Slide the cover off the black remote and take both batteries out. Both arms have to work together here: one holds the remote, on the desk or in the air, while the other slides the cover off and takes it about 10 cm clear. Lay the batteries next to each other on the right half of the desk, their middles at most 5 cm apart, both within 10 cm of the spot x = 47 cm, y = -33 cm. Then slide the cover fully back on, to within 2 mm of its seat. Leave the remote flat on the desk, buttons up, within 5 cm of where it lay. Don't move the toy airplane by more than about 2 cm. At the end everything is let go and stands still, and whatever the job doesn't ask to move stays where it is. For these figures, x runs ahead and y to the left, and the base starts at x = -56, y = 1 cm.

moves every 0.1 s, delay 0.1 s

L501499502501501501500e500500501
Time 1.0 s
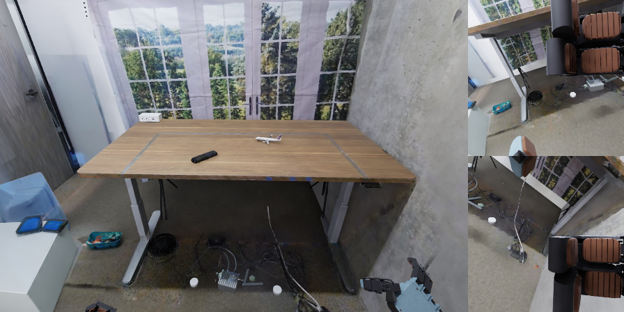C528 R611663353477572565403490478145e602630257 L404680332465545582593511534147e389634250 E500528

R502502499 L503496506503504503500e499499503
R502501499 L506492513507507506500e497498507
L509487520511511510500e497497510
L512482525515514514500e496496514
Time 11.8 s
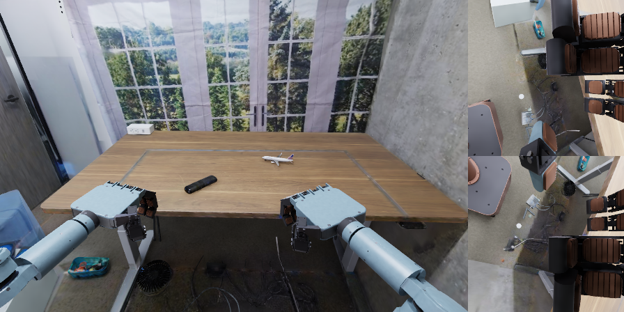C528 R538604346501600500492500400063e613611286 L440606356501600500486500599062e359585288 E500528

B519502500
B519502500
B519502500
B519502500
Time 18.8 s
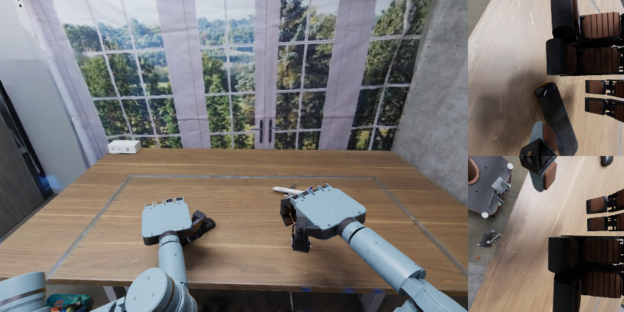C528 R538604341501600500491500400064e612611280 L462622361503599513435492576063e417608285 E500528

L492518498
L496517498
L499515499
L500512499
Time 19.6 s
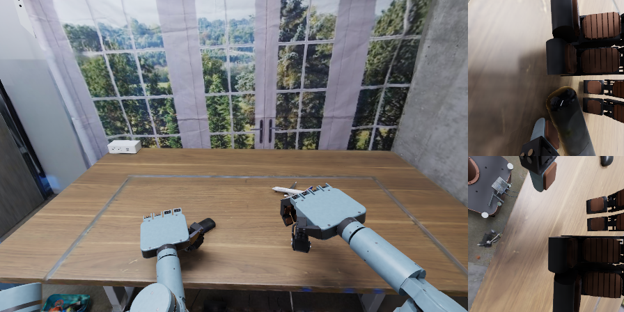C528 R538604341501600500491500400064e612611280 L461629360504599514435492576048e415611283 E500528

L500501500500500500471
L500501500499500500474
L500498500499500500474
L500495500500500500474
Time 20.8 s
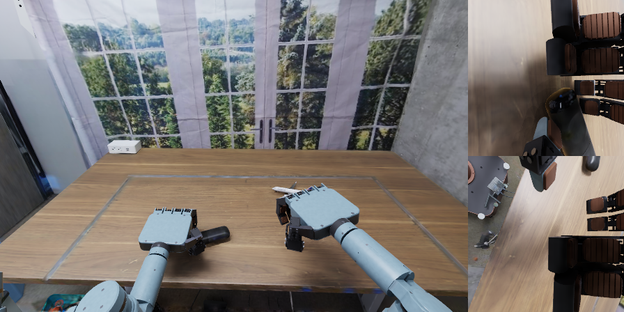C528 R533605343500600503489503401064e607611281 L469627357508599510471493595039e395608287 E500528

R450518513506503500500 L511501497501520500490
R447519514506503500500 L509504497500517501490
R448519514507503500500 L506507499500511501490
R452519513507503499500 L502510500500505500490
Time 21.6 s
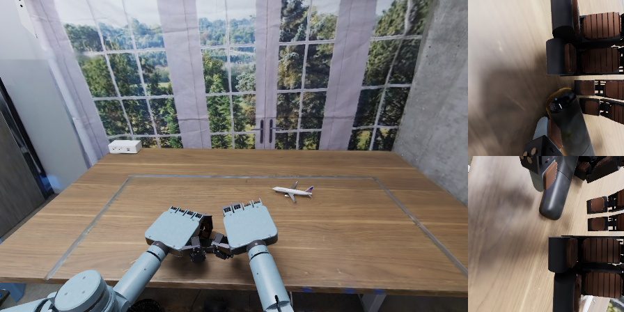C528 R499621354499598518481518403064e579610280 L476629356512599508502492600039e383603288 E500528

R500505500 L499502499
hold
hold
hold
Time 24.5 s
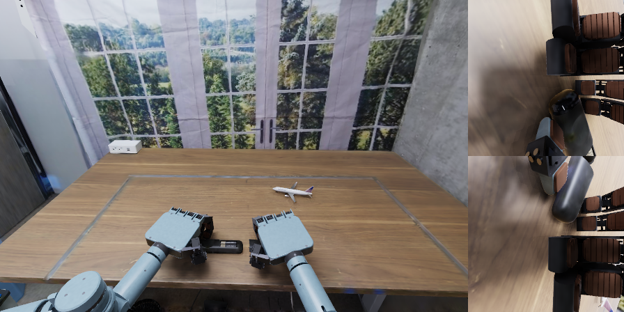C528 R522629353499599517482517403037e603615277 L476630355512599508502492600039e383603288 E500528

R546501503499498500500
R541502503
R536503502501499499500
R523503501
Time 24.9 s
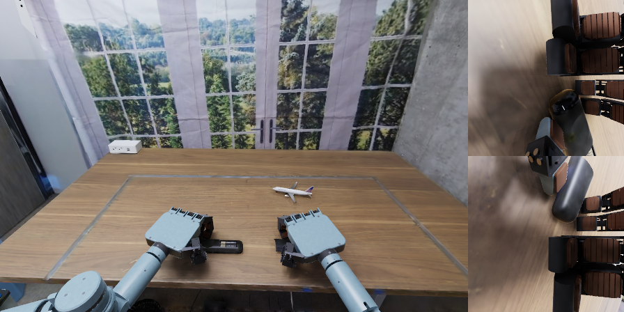C528 R540629354498599516485516402037e619614273 L476630355512599508502492600039e383603288 E500528

R514504501
R506502500500500500505
R502501500500500500505
R500499500500500499517
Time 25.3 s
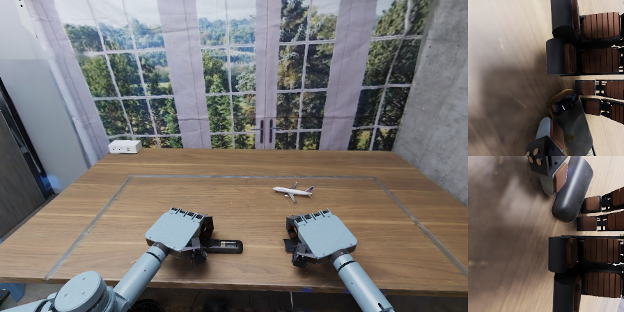C528 R545630355498598517485517403038e625613271 L476630355512599508502492600039e383603288 E500528

R500498500500500499516
R500491500500500500518
R500484500500500500514
R492478501499499501513
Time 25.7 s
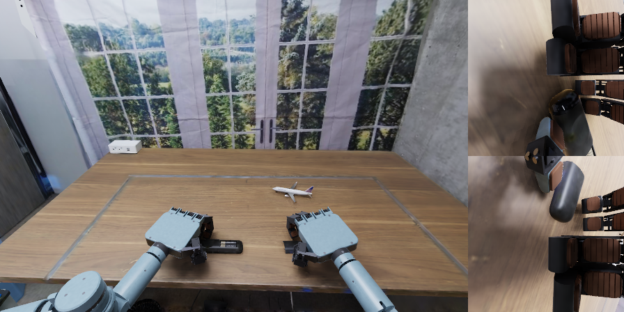C528 R545627354500599516486516402057e624612273 L476630355512599508502492600039e383603288 E500528

R485474502499499502507
R467479504498497503515
R453486506497495504513
R446489506497494504521
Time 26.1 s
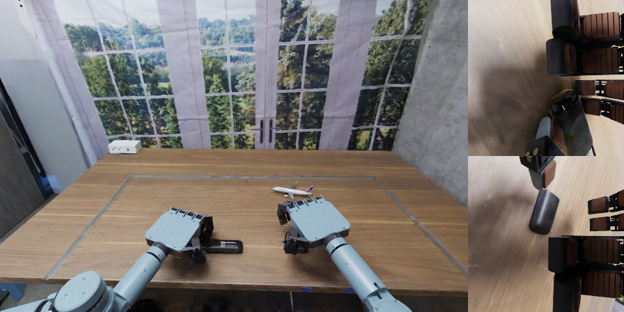C528 R536619356496599514487513402071e618610278 L476630355512599508502492600039e383603288 E500528

R443491507497494504516
R444493507497495505525
R447495506497495504519
R462502504498496502509
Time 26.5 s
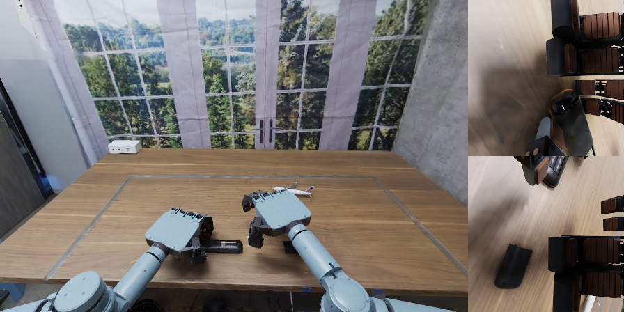C528 R513617359488599508495507400102e603608285 L476630355512599508502492600039e383603288 E500528

R475508503499497502500
R489510502
R497510501
R500506500
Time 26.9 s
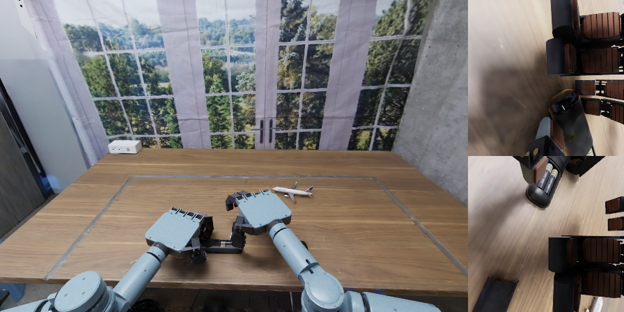C528 R504619360485599506498506400106e596606287 L476630355512599508502492600039e383603288 E500528

hold
hold
hold
R502501504
R504502507
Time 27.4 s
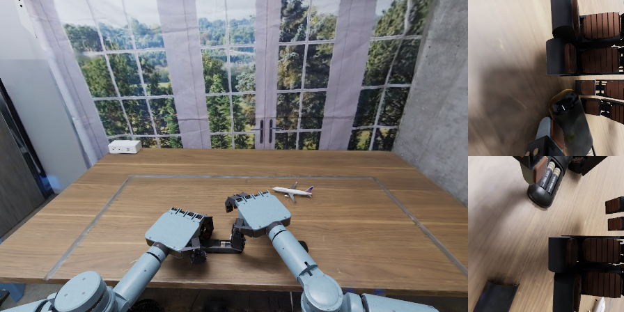C528 R504620360485599506498506400106e596607286 L476630355512599508502492600039e383603288 E500528

R507504513
R509506518
R508507515
R505508510
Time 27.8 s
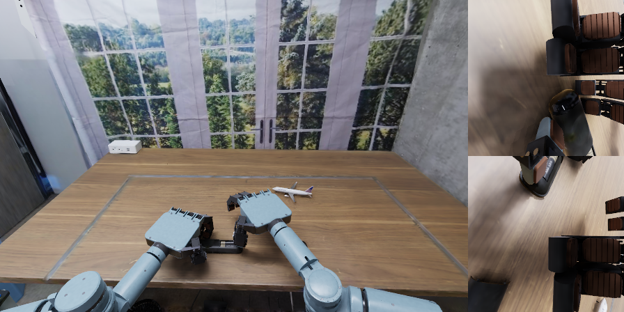C528 R506623365485599505499505400107e597606287 L476630355512599508502492600039e383603288 E500528

R500506505
R497504502
R494502501
R492501500
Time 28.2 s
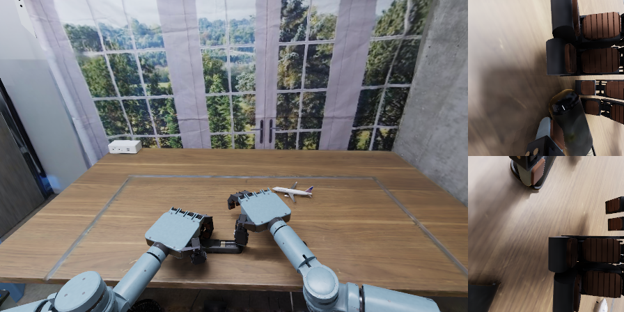C528 R505624367484599506498506400107e596605288 L476630355512599508502492600039e383603288 E500528

R491500500
R492500500
R493500500
R494499500
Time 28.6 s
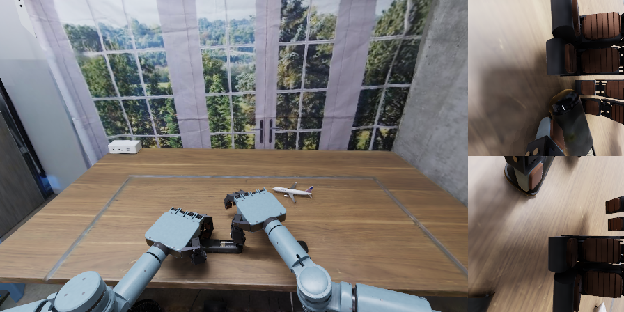C528 R503624368485599506498506400105e593605288 L476630355512599508502492600039e383603288 E500528

R496497500
R496495499e494502498
R496492499e494502498
R496491499
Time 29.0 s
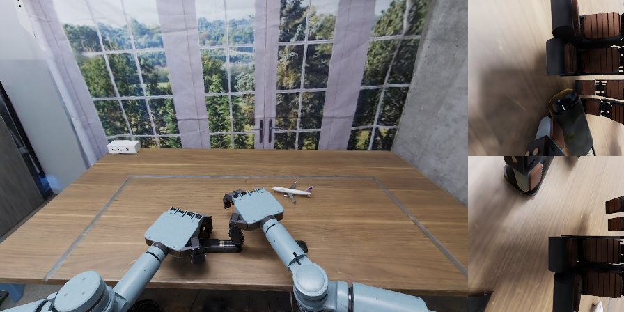C528 R502623368487599507498506400106e591605288 L476630356512599508501492600039e383603288 E500528

R500491499
R503492499
R508493500
R511494500
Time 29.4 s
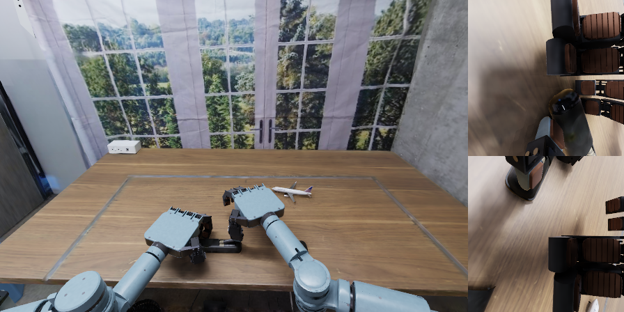C528 R502620367486599506498506400106e592605288 L475630356512599508501492600039e383603288 E500528

R506494495501501499496
R499494490503501497495
R490498483504500497484
R485502478505500497489
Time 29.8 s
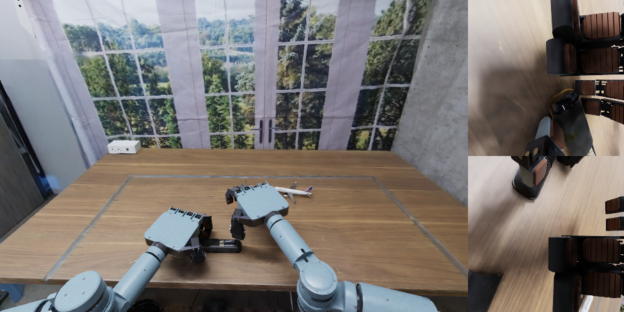C528 R503617365489599509497509400098e593605287 L475630356512599508501492600039e383603288 E500528

R487508481504500497500
R491512487503500498500
R496511494
R499509499
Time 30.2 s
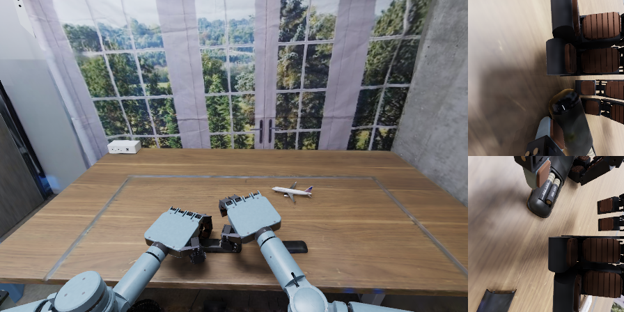C528 R499620358492599515498515401088e589608285 L475630356512599508501492600039e383603288 E500528

R500505500
hold
hold
hold
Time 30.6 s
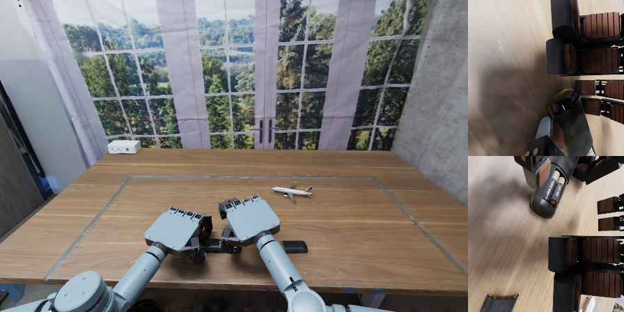C528 R499622358492599515497515401088e589609284 L475630356512599508501492600039e383603288 E500528

R500500500500500500491
R500501500500500500491
R500502500500500500473
R500502500500500500478
R500503501500500499474
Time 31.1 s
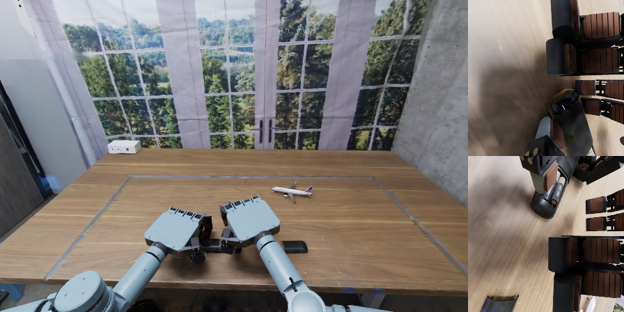C528 R499622358492599515497515401052e589609284 L475630356512599508501492600039e383603288 E500528

R500504501499500499478
R501506500499500500485
R500508500500499500492
R500510500
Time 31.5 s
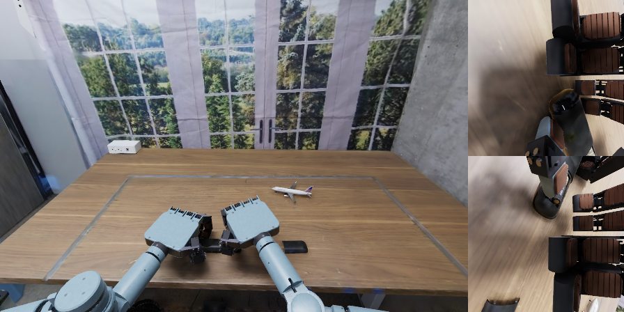C528 R498624358492599514498514401022e589609284 L475630356512599508501492600039e383603288 E500528

R501510500
R501508500
R500506500
R500503500
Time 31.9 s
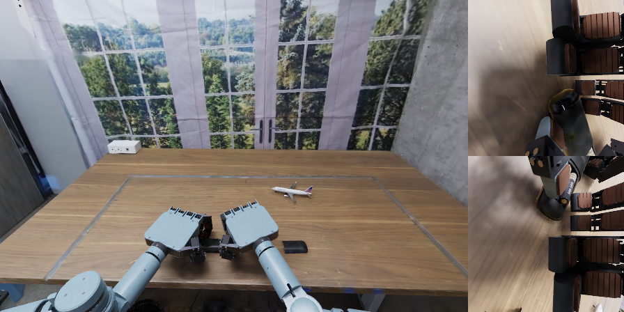C528 R498627358492599514499514401018e589609283 L475630356512599508501492600039e383603288 E500528

R500502500
R501502501500500500489
R501502501500500500489
R501502500
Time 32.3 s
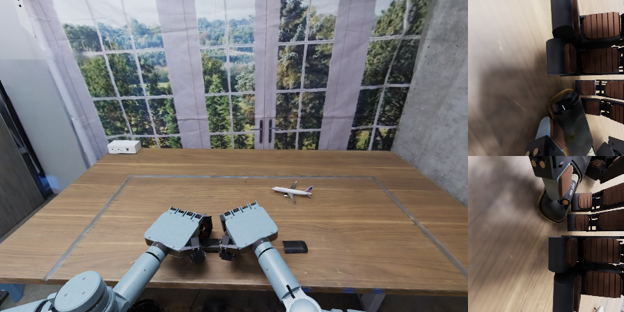C528 R498628358492599514499514401009e589610283 L476630356512599508501492600039e383603288 E500528

R500502500
hold
R500500500
R500498500
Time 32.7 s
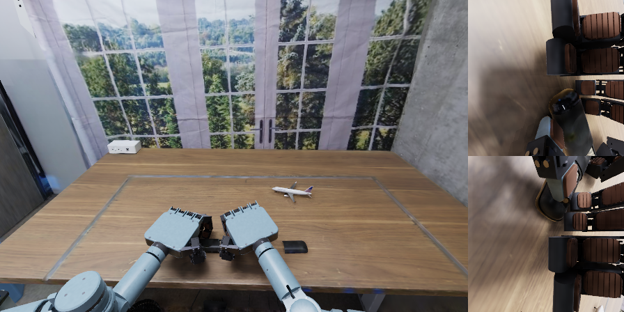C528 R498628358492599514499514401006e589610283 L476630355512599508502492600039e383603288 E500528

R501496500
R501492500
R500489500
R499484500
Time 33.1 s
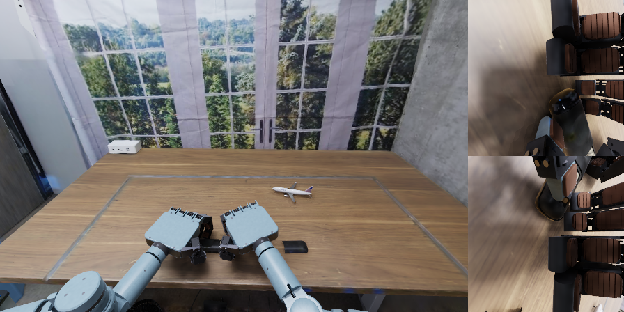C528 R498626358493599514499514401006e589609284 L476630355512599508502492600038e383603288 E500528

R499481500
R500484500
R500488500
R500494500
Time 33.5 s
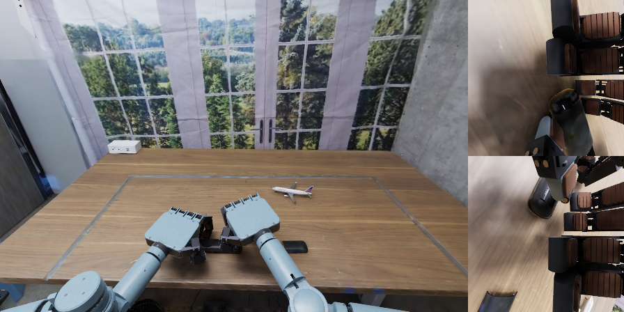C528 R499621358494599514499514401006e589608285 L476630355512599508502492600038e383603288 E500528

hold
hold
hold
R509501501500502501500
R519501501
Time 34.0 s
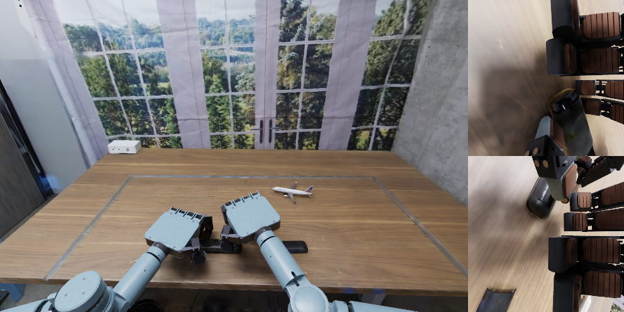C528 R499619358493599514499514401006e591608285 L476630355512599508502492600038e383603288 E500528

R537502501500504501500
R552502501500507502500
R561504502500507502500
R564504502500507502500
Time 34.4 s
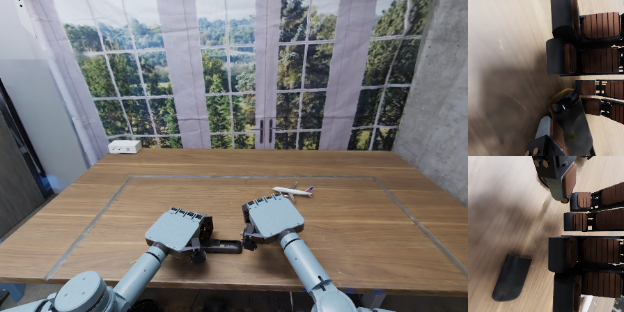C528 R519619358491598515490514402006e604611281 L476630355512599508502492600038e383603288 E500528

R565504502500508502500
R564504502500508502500
R565503502500508502500
R566503502500507502500
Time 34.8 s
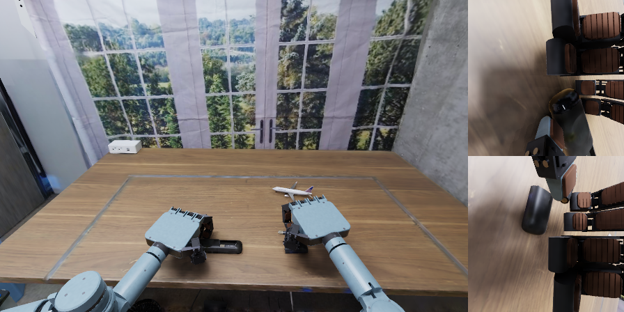C528 R542620359489598516480514403006e621613274 L476630355512599508502492600038e383603288 E500528

R565504502500507502500
R566504502500508501500
R564504502500508501500
R562504501500507501500
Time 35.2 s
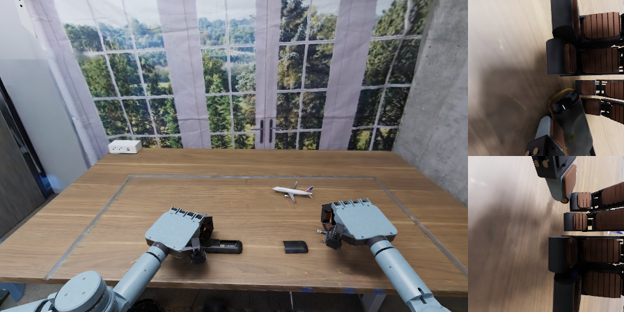C528 R569621360487598518469513406006e637610263 L476630355512599508502492600038e383603288 E500528

R549509501500506501500
R537514501500505500500
R519514500
R507512500
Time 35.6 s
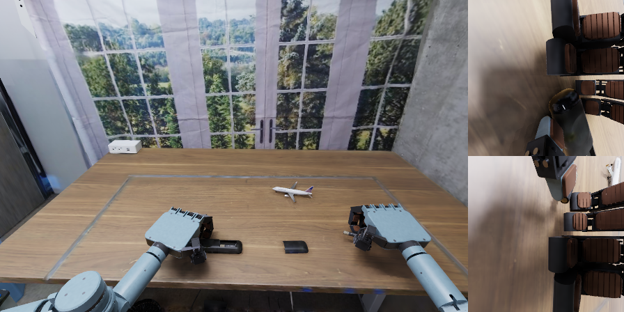C528 R589626360487597519461513409006e646606255 L476630355512599508502492600038e383603288 E500528

R502506500
R501502500
hold
hold
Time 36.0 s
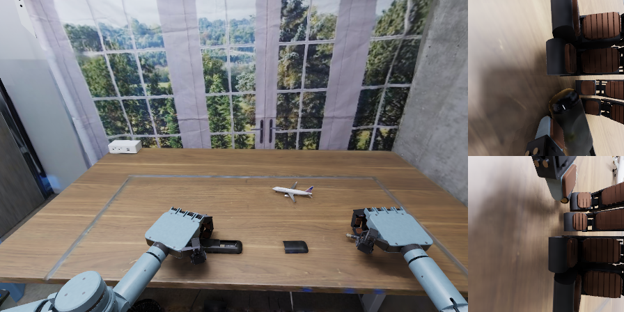C528 R589627360487597519461513409006e646606255 L476630355512599508502492600038e383603288 E500528

R500502500
R500504500
R501506500499499500500
R501508500
R501506501
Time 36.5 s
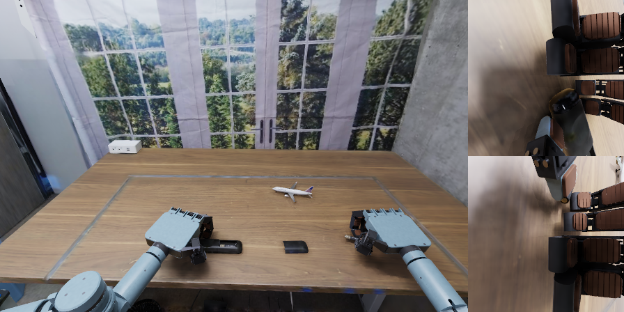C528 R589629360487597519462512408006e646606255 L476630355512599508502492600038e383603288 E500528

R500504501
R500501500500500501508
R500499500500500501508
R500495500500500500514
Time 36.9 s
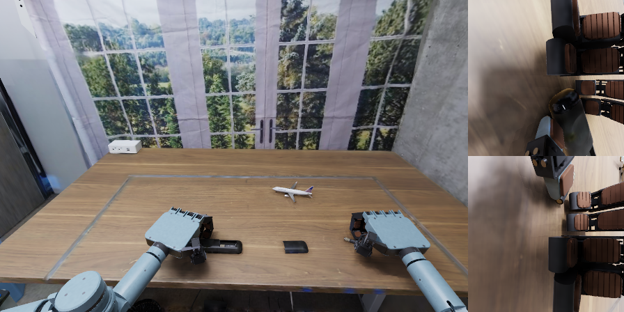C528 R589630360486597518462512408010e646606255 L476630355512599508502492600038e383603288 E500528

R500492500500500500511
R497484500500500500510
R495478500500499500506
R477479500500497501512
